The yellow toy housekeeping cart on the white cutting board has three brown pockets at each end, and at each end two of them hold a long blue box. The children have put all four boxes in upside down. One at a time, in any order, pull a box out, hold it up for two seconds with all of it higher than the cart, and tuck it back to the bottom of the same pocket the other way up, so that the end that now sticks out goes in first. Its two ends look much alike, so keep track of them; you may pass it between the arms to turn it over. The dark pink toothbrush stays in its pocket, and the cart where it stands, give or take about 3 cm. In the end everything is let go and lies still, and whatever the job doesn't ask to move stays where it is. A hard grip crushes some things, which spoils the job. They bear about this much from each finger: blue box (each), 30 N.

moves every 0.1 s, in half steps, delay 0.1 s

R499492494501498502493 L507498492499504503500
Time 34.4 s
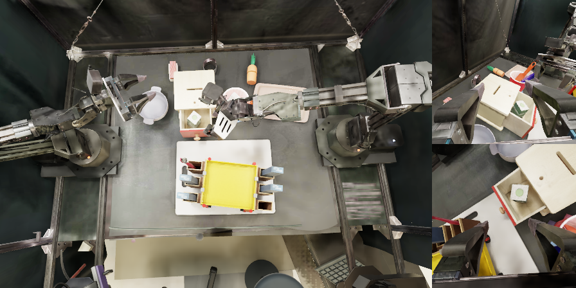C576 R495692317441580508543523587066 L453667340588507547548476415065

R497484490504498504493 L514498484497508504500
R494452461511492512500 L540488451496524511500
R488420432517486520500 L565474420495540516500
R487398399523480527500 L575470388494550528500
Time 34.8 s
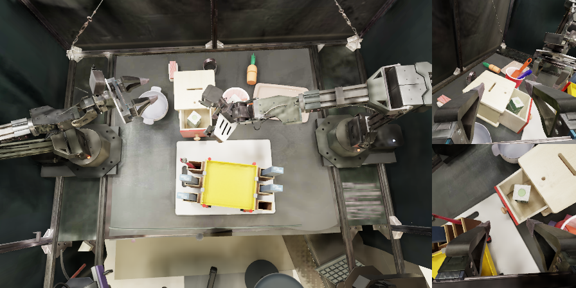C576 R495690314439578510541521589059 L456668336591513540542475413065

R483392383525476532500 L574468371494554532500
R483414365527474531500 L558462358498554537500
R484434358528472528500 L545458354503554541500
R488468365527474522500 L522452357513550543500
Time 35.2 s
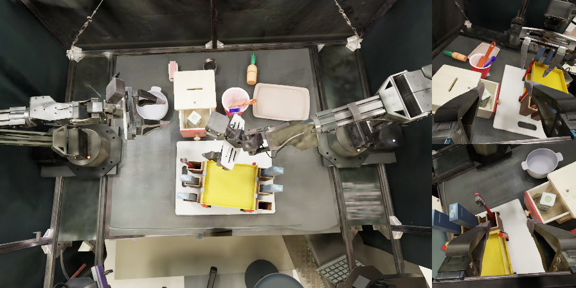C576 R493678293427567511526513596059 L468663313594534509517476404065

R489498376524476517500 L505446359515544542500
R489506416517482512500 L483436370520536539500
R491502451511488508500 L470430383523532537500
R491492482505496506500 L460426408524522530500
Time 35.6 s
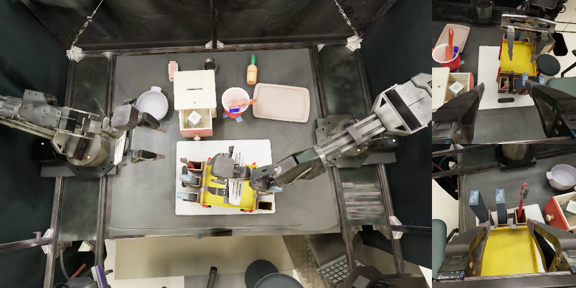C576 R493680272421560509512501599059 L467654286578561489495488401065

R490486494 L454426427523514524500
R492486497 L465440453515508512500
R493484495 L477458473510504506500
R493484495 L492472493
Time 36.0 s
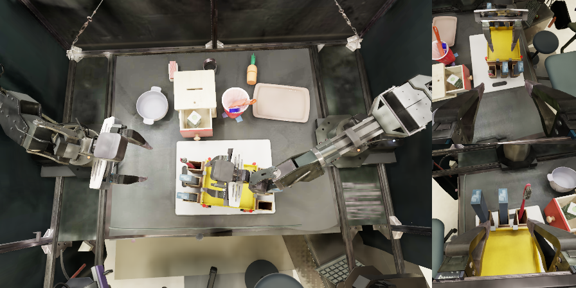C576 R492680273420560509512500599059 L461647277570571490490496401065

R493484495 L498482496
R496486496 L500486496
R499492498 L501486497
R498494501 L500486496
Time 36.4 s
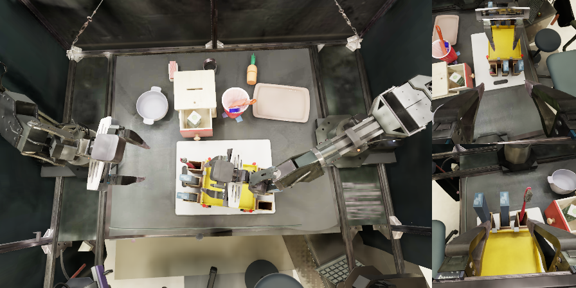C576 R492679272419559509512501599059 L460645277569572492491498400065

L500486496
L499490498
L499494498
hold
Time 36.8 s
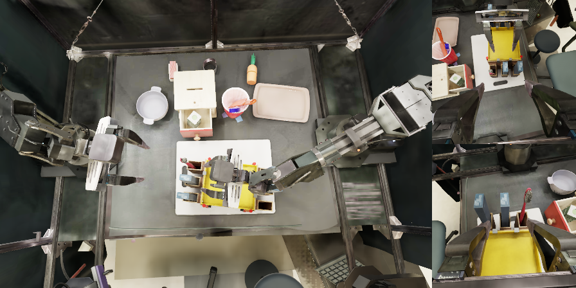C576 R491678272419558509512501599059 L460644276569572492490498401065

hold
hold
hold
R491506500500500500494
R481510498500500500494
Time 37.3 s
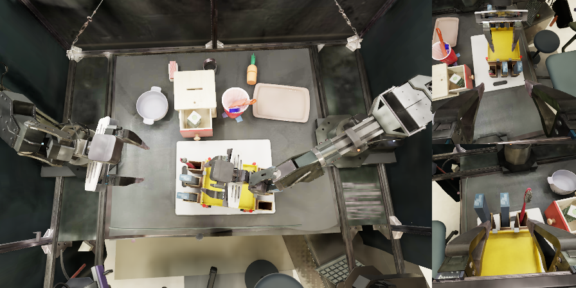C576 R491678272419558509512501599058 L460644276569571492490498401065

R457526499500500500489
R437542503500500500489
R431548510500502500489
R434548516500502500489
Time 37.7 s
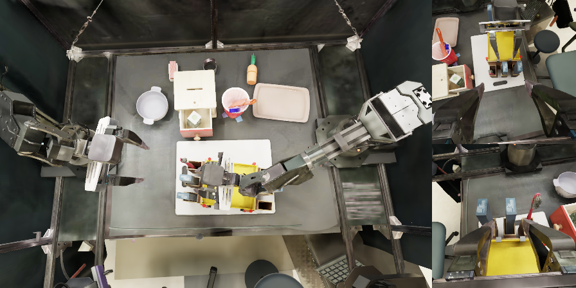C576 R484682270419558508510501599044 L460644276569571492490498401065

R455530514500502500489
R476518510499502498489
R489504505500502500489
R496504504500500500489
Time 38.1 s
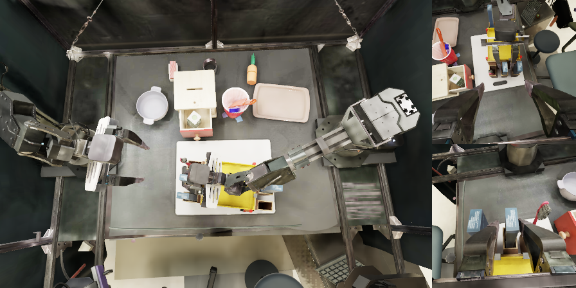C576 R477687271419558509511501599029 L460644276570571492490498401065

R496502506500500500489
R497502508500500500489
R499502507500502500490
R499504507500502500491
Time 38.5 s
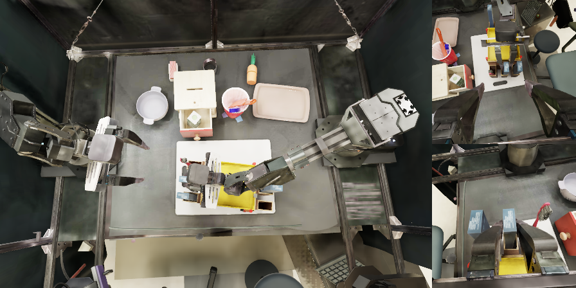C576 R477687271419558508511501599017 L460644276570571492490498401065

R498492505502500499494
R496478506500500500494
R491434505500502500504
R487386502
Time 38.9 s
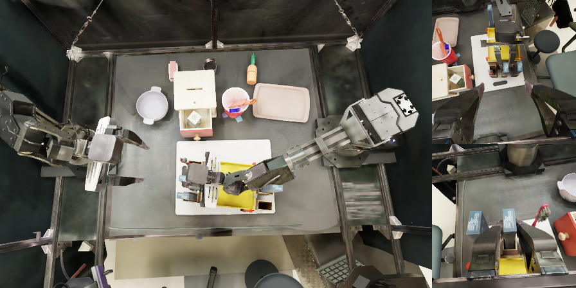C576 R477686272420559509511500599017 L460644276570571492490498401065

R485348501
R486326503494502505500
R495344503494502505500
R507366501494502505500
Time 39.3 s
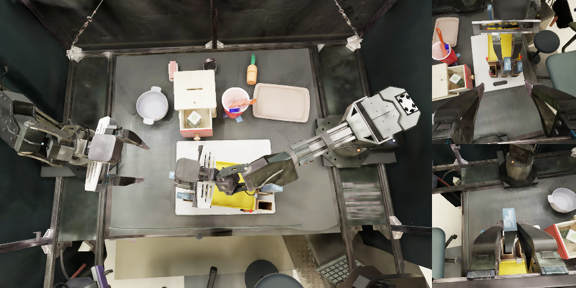C576 R473666272420560510511498599017 L460644276570571492490498401065

R551414494503496505500
R591446490511490508500
R629472480541468506500
R649490471569448503500
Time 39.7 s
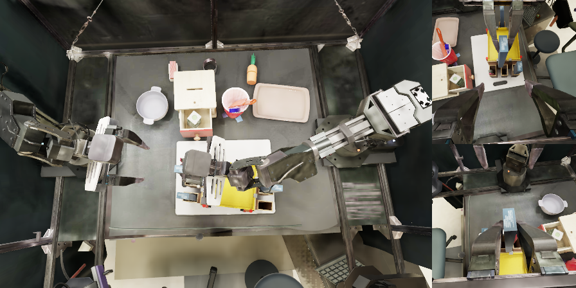C576 R482653273419558511508493599017 L460644276570571492490498401065

R652498472594436499500
R649502476605432499500
R615504484609432494500
R585506491611434493500
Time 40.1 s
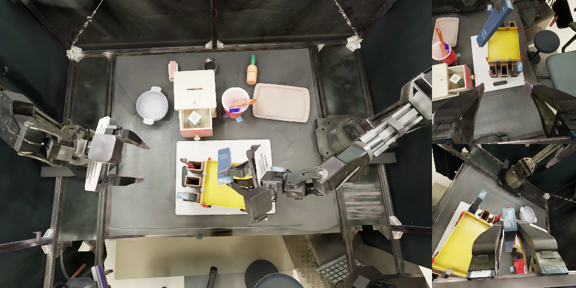C576 R507651269415552510472440575017 L460644276570571492490498401065

R546508497612436490500
R522508500611436489500
R508508498610436487500 L511486499498500492500
R505510497607438486500 L521476498498500483500
